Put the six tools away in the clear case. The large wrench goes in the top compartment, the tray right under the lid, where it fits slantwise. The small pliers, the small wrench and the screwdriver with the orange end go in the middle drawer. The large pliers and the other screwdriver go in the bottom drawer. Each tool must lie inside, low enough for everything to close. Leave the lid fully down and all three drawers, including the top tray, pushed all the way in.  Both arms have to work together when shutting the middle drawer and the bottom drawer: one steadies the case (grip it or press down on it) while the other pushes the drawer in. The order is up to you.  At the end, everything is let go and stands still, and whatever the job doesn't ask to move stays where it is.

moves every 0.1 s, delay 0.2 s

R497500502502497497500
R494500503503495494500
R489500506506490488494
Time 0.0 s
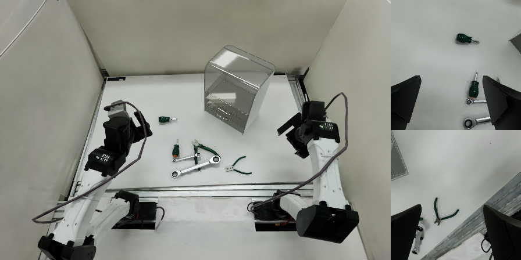C558 R590696356520588542561522424088 L438679368493544589595476519087

R489497509509488483494
R490495512512487479492
R493494514514488477500
R494494516514488476494
R495492517515488476500
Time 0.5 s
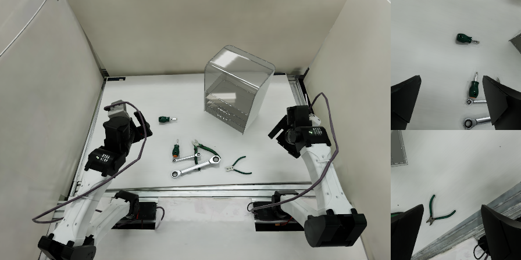C558 R581698357523583551577516439080 L438679368493544589595477519087

R495490519516488476494
R495489519516488476500
R494489519516488476493
R493488519517489476495
R493487520517489477492
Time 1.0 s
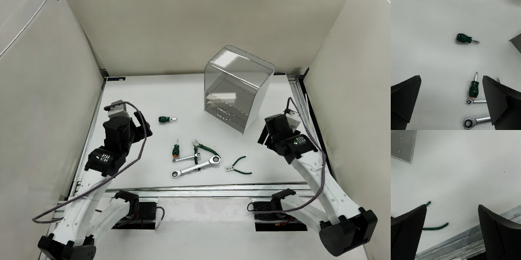C558 R575700360528569567592501460073 L438679368493544589595477519087

R492486520518488477494
R491484521518488478491
R489484521518488478495
R488483522518488478493
R487482522518488479495
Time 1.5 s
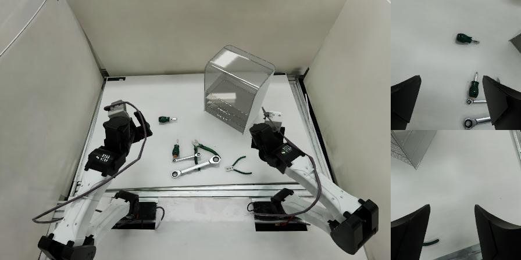C558 R568701365527552581596481480060 L438679368493544589595477519087

R486482522517487479492
R484482523517487479495
R482482523517486479494
R481483523517486479500
R480482523517486480494
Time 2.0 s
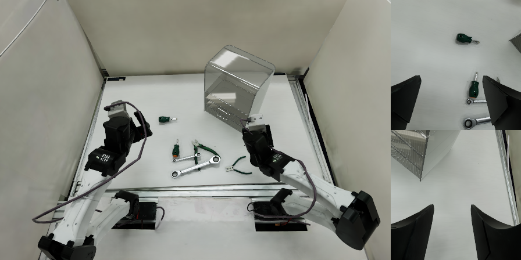C558 R562701371519534592591458497052 L438679368493544589595477519087

R479480523518485481495
R477479523518484482493
R474479522517482483500
R472478523517482483493
R472478523517481483495
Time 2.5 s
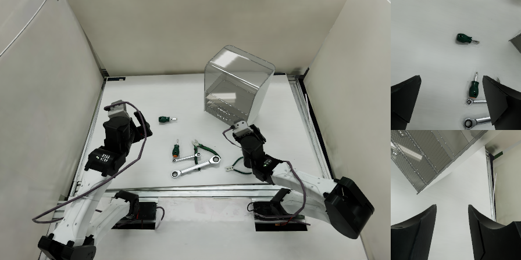C558 R555702378507520598576435508043 L438679368493544589595477519087

R471479523517481483493
R472479522518480483500
R474478523518481484500
R474478523518481484500
R473477523518480484500
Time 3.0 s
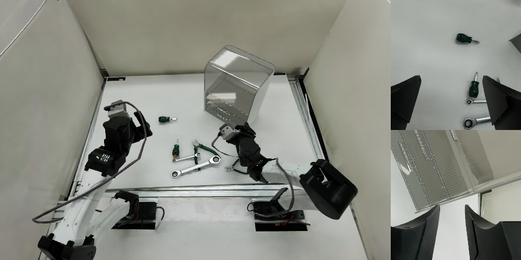C558 R544703386485510598552416516035 L438679368493544589595477519087

R472476523518480483500
R471474523519480483500
R469471524520479484500
R468468526520479485500
R470467525520481486500
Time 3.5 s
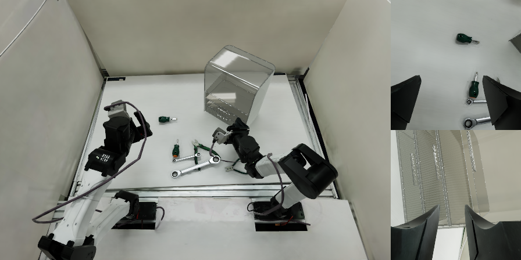C558 R538706392466508594528406518035 L438679368493544589595477519087

R475468519518484490500
R477471516516486492500
R481474514514488493500
R484475514513490494500
R486476514512492495500
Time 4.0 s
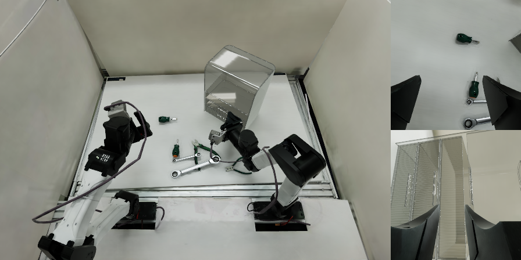C558 R529704398449505586508401511035 L438679368493544589595477519087

R488478512511493496500
R489479512510494497500
R490480512510494497500
R491481513509495497500
R494482511508496498500
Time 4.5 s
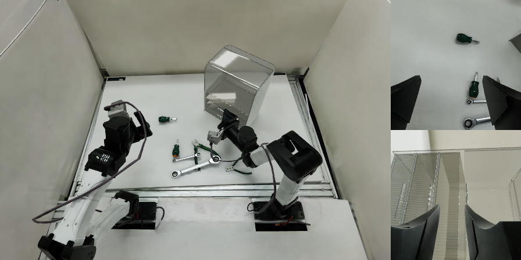C558 R526703400442504582501400506035 L438679368493544589595477519087

R496482509507497500500
R498484507506499501500
R498485507505499501500
R499485507505500501500
R499484507505500502500
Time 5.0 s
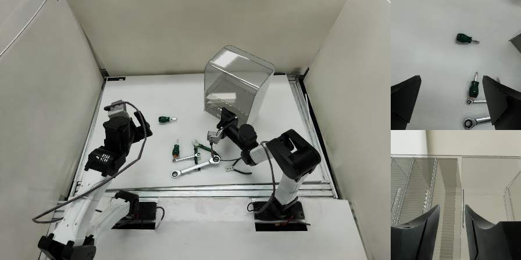C558 R525703401440504580498400503035 L438679368493544589595477519087

R499486507504500502500
R500491504503500501500
R500495502
R500497500
R500498500
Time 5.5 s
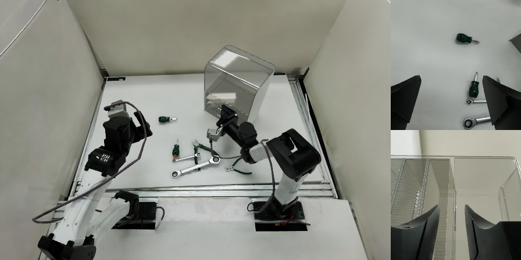C558 R524699403439501579499400500035 L438679368493544589595477519087

R501497500
R501498500
hold
hold
hold
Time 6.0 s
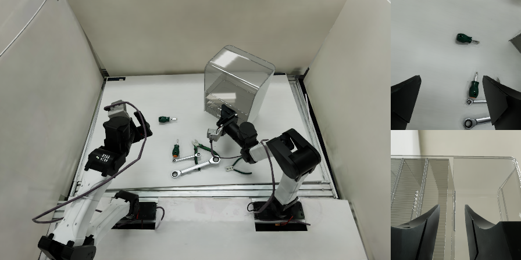C558 R524699403439500579499400499035 L438679368493544589595477519087

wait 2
R503499507500501500493
R507498514500501500493
R509498519500501500493
R508499519
R504503515
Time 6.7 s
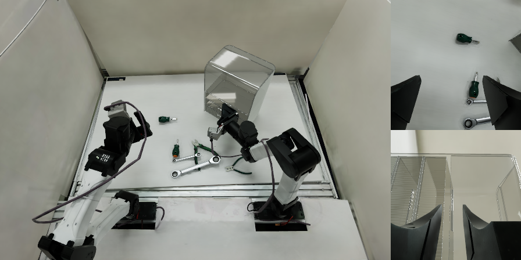C558 R527697407441498581500400497028 L438679368493544589595477519087

R501505513497499499500
R500507509497499499500
R502508506497500499500
R504509505496501499500
R505509504496502499500
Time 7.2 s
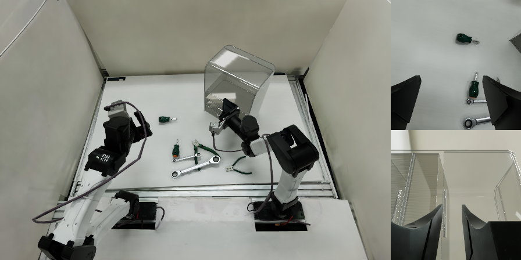C558 R526696410438496578500400496027 L438679368493544589595477519087

R505508504496503499473
R505508504496503499473
R505507504497503499484
R506500504499503500500
R505500504499503500500
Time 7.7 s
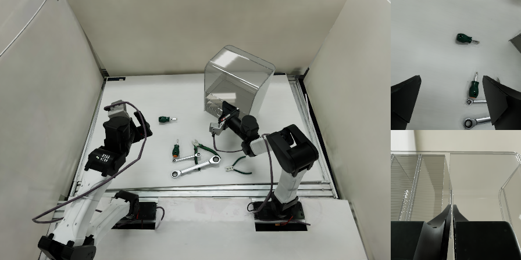C558 R526698410437499578499400498003 L438679368493544589595477519087

R505500504499503500500
R501495498496503503498
R497488491493503506498
R492477484487502510498
R488467478482502515498
R486460476478502518498 L511502504500502501495
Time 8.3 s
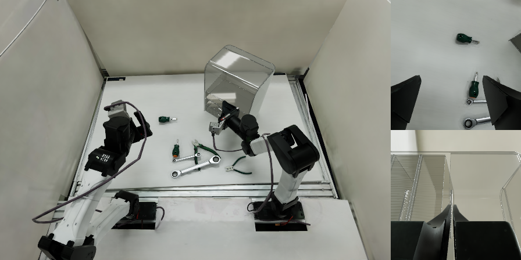C558 R525695409438502578503400505003 L438679368493544589595477519087

R487457477478502519498 L522504508499504502495
R493469484484502513498 L521503508500503501500
R495472488486502512498 L525502512501502501489
R497473490487502511498 L527497515503502501489
R496469489486502512498 L534495518504503501492
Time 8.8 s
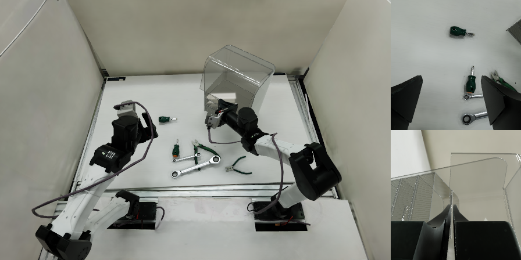C558 R520684403437509577519405526003 L445684370498550587597481513081

R496466488485502513498 L540495520504504501489
R496465489485502514498 L539492522505503501490
R497466490485502513498 L540490522506503500492
R499475492489502510498 L527487518507500499500
R500475492489501510498 L528488518506501498490
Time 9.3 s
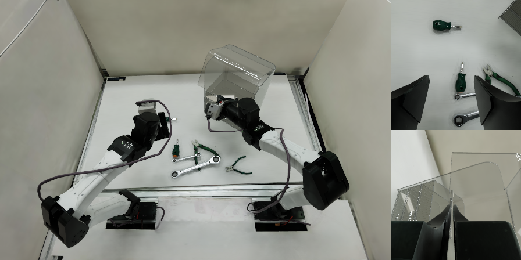C558 R518673401436514576531415542003 L461688374505552585599486502063

R500474491488501511498 L531489518506501499490
R500468491486500512498 L540490521505504499492
R500476492489500510498 L531491517505502499500
R502476493489500510498 L530491517504502499489
R503475495489500511498 L532490517505503500490
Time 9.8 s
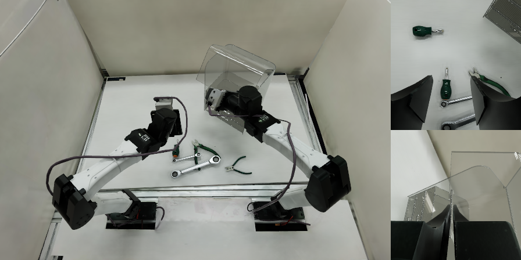C558 R517663399436518574541426553003 L475690379510553584599489495053

R504469497487500512498 L541490520504505500493
R504477498490500510498 L531493516504503500500
R503480500489499509498 L530494516504504501490
R503479502489499509498 L533493516504505501490
R503473503486499511498 L542492519504507502492
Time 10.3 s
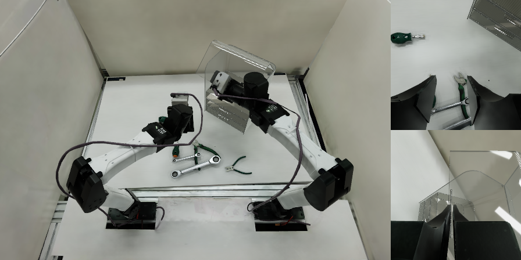C558 R518654399434520573549438561003 L486692383514553583599490490041

R505472504486499512498 L548495520503508502489
R506473505486499512498 L547497519503508503489
R506474506486499512498 L547497518503509502492
R507475507486499512498 L548497517502509502489
R508476508486499512498 L548497517502510502489
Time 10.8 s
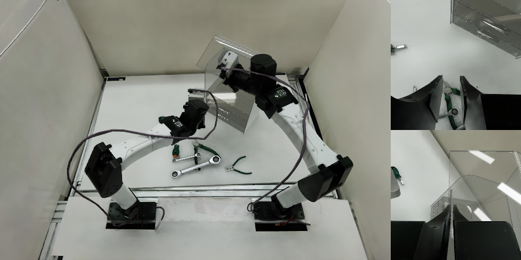C558 R520642401431523569556457571003 L502694390519554582598494481023

R508477508486499511498 L548497517502510502492
R506485506490499508498 L533498510501508502500
R504490504492499506498 L530499508501507503494
R503495502494499505498 L526499506500507503494
R503495502495499504498 L528498508500507503500
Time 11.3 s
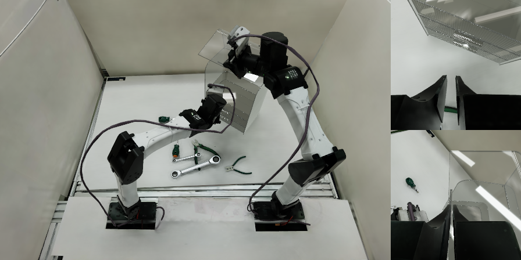C558 R522633404428525565560475576003 L519695396526554580596496472008

R502496502495499504498 L525502505500507503500
R502497501496499504498 L520503503499506504500
R501498500496499503498 L513503500499504504500
R501500500497499502498 L512500501500504503495
R500501500498500502498 L510500500500503503495
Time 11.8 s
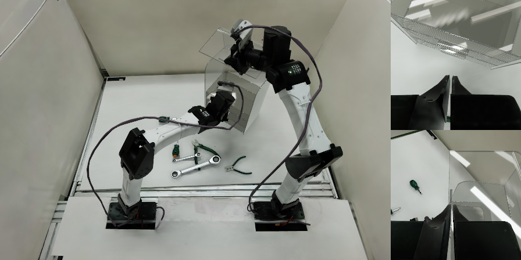C558 R523631405427525564561479577003 L527695399529554579594497467005

R500502499 L510500501500504503500
R500502499 L512500501500504502500
R500502499 L511501500499504503500
R500502499 L511501500499503503500
R500502499 L508500499500503502500
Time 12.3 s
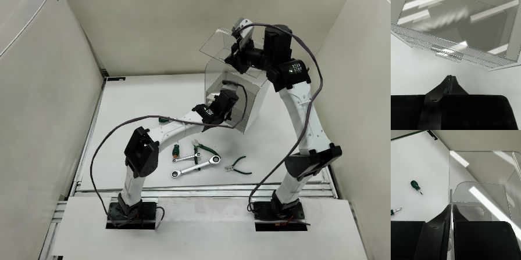C558 R523631406427525564561480577003 L530696400531555578594498465000

R500503499 L505501498500502502500
R500502499 L502501497
R500502499 L501501498
L501501498
R500502499 L501501498
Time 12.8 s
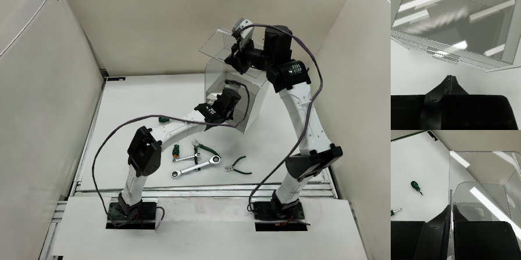C558 R523631405427524564561480577003 L531696400531555578593498464000

R500502499 L501501498
R500502499 L501500498
R500502499
R500502499
R500502499
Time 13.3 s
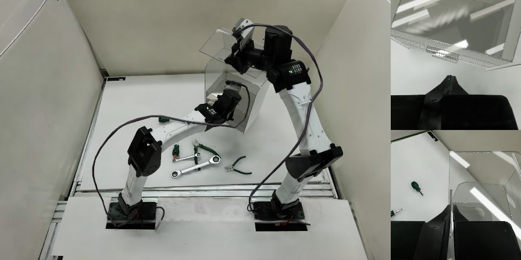C558 R523631405427524564561480577003 L532696400531556577593500463000

R500502499
R500502499
R500502499
R500502499
hold
R500502499 L508500510
L516500519
L524501529
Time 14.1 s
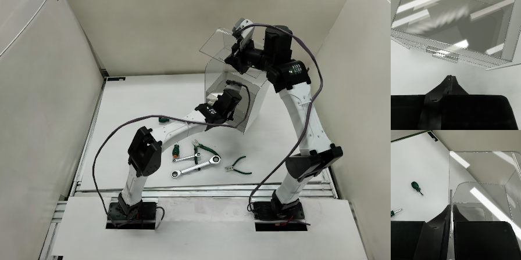C558 R523631405427524564561480577003 L533695401532555577593499463000

L525504532
L517506527
L511511526498499503500
L506517524497499503500
L504522519498499503500
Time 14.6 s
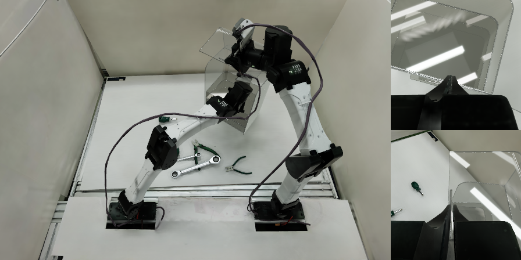C558 R523631405427524564561480577003 L546695412534553578592498462000

L500530514497499503500
L490529501497499504500
L487521495
L482512488
L500500500500500500500
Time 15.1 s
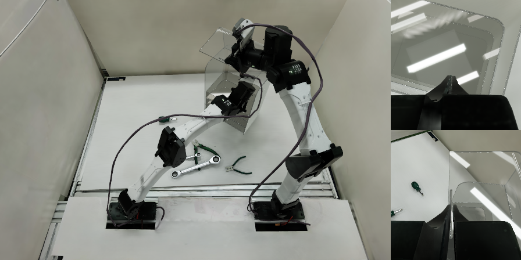C558 R523631405427524564561480577003 L548704415532555577593499462000

L500500500
L508499504
L500511500498500502500
L496512497497500504500
L497507498498500502500
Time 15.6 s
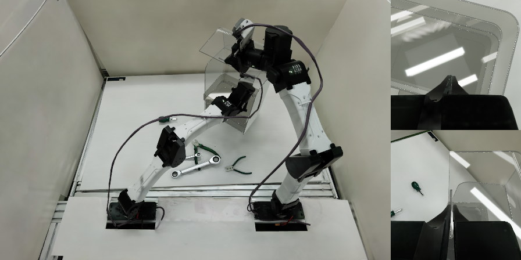C558 R523631405427524564561481577003 L548703415533553578593498462000

L498506499
L499504499
L499504499
L499503500
L494504496
L488505493499499501500
L483502489
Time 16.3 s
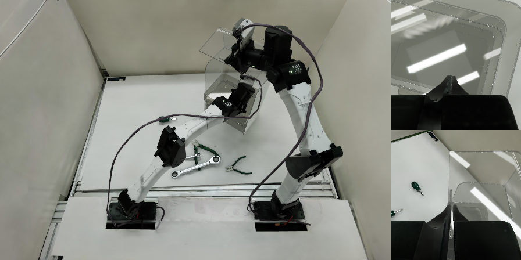C558 R523631405427524564561481577003 L548706415532556577592500462000

L500500500500500500500
L500500500
L509493505
L504498502
hold
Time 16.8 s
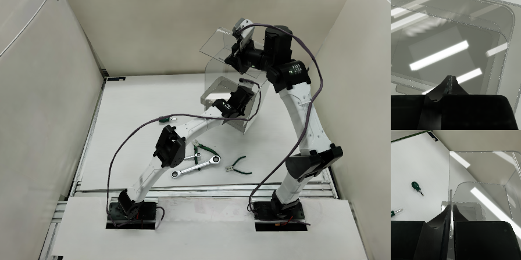C558 R523631405427524564561481577003 L547709415531556577592501462000

L501497500
L502496501
L502496501
L502496501
L501498500
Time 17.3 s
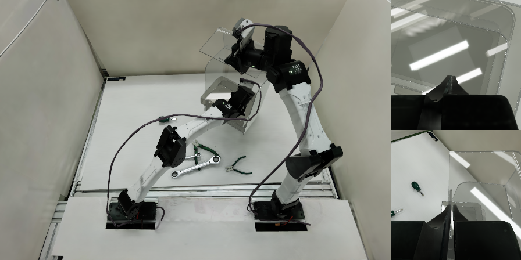C558 R523631405427524564561481577003 L547708415531556576592501462000

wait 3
L497493499
L494486499500498499500
L490482497500498498500
L487477495501497497500
L485476492502498497500
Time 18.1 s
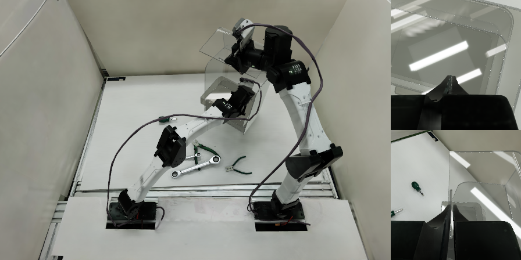C558 R523631405427524564561481577003 L547709414530558576592502462000

L485471490503498496500
L486469490504498495500
L487471491504498495500
L487473490504498495500
L487476489504499496500
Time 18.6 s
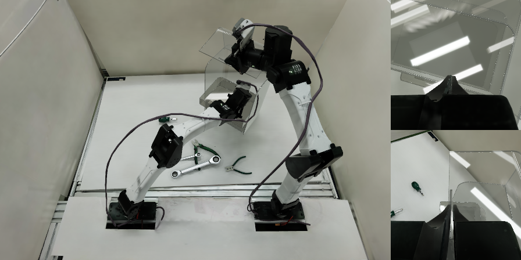C558 R523631405427524564561481577003 L542709410529559575593501463000

L487478488504499496500
L487479488504499496500
L487480488504498496500
L487480489504498497500
L485482486504498497500
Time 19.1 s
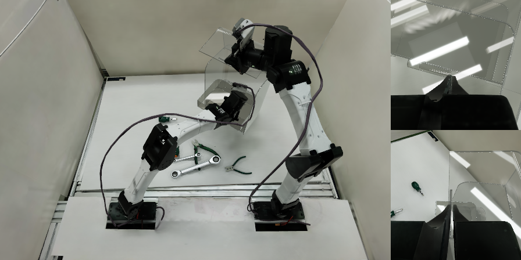C558 R523631405427524564561481577003 L538708405530558575593500462000

L483483484503498497500
L478485477503498497500
L475486473503498498500
L474487471503498498500
L474488472503497498500
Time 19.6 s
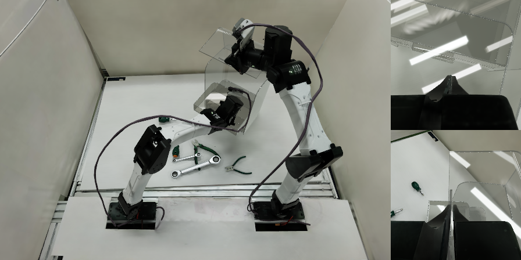C558 R523631405427524564561481577003 L533708399531558575592500462000

L478488477503497497500
L481488481503497497500
L483488484503497498500
L482492484502498499500
L484495488
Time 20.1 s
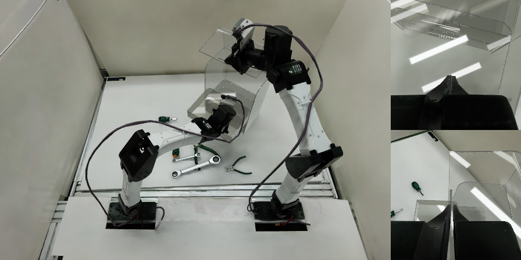C558 R523631405427524564561481577003 L526706389532556576592499462000

L486498491
L489488494500498502500
L490477495500498502500
L480473485498502504514
L472469475497506505508
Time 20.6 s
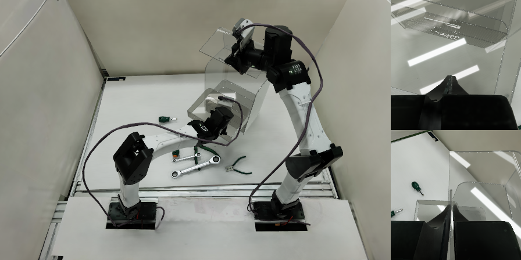C558 R523631405427524564561481577003 L525705388533555577592498462000

L466477467497510505513
L463491462496514506500
L462508461495516508505
L465521462494519510510
L468523464493520510509
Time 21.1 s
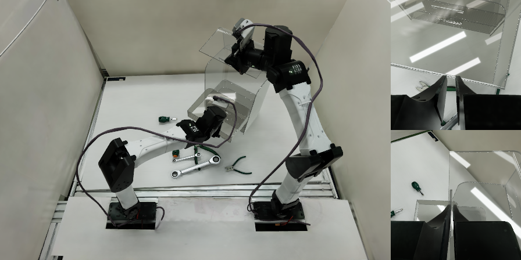C558 R523631405427524564561481577003 L516699377537560571588500453013

L474516472495518508507
L475515474495519507510
L474517473494522508509
L478514478496517507507
L478516477495519507509
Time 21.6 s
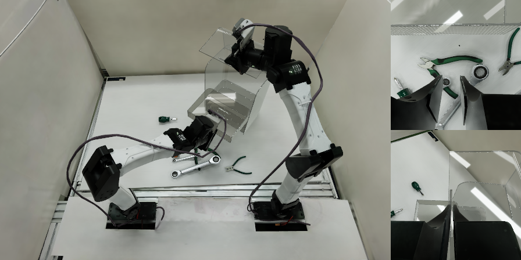C558 R523631405427524564561481577003 L506709365544572554575504434031

L478518475494521507509
L474524471493524509510
L473524471493523509505
L479518475494520507500
L482514479495518506500
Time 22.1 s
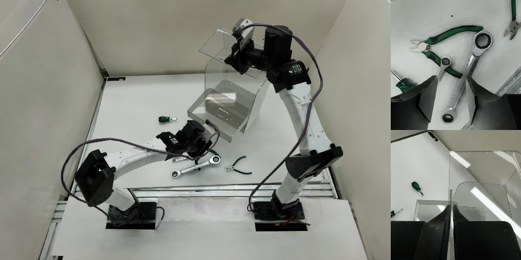C558 R523631405427524564561481577003 L499718356547580538559504419043

L484511482496516504500
L485510483496514504500
L485509484497512504500
L487507487497510503500
L488505490498508502500
